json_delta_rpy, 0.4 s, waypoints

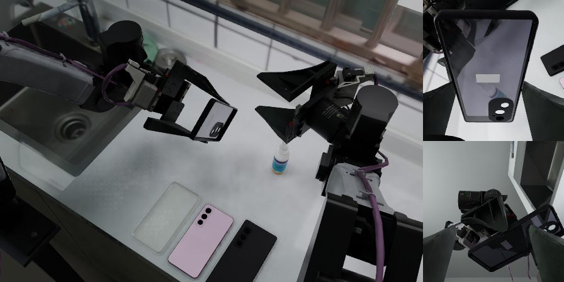R 389 -57 243, 30 95 -2, 5 -4 -100, 86. L 313 9 202, -10 -100 -1, -79 8 -60, 77. Camera -59 -235 769, 48 31 -82, 55 -84 0

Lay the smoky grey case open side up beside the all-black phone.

{"right": {"position": {"x": -3.2, "y": 17.9, "z": -13.2}, "rotation": {"roll": 2.6, "pitch": 3.2, "yaw": 7.1}, "grip": 1.00}, "left": {"position": {"x": -0.3, "y": 1.0, "z": 17.3}, "rotation": {"roll": -5.8, "pitch": -43.6, "yaw": 2.1}, "grip": 0.41}}
